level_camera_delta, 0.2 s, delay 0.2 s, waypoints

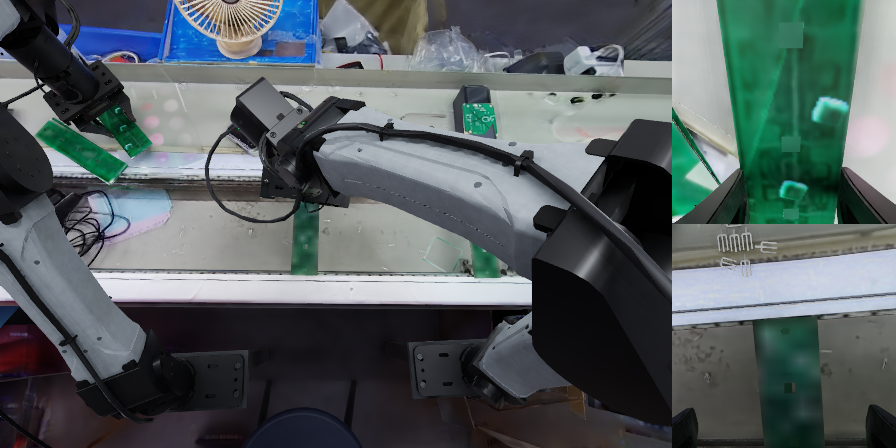R -35 509 233, -10 95 29, 99 12 -7, 83. L -374 526 359, 6 100 0, 73 -4 68, 44. Camera 682, 3 95 31, 100 -3 0

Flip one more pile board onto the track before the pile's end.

R510470505485513532501 L560450490527494482496
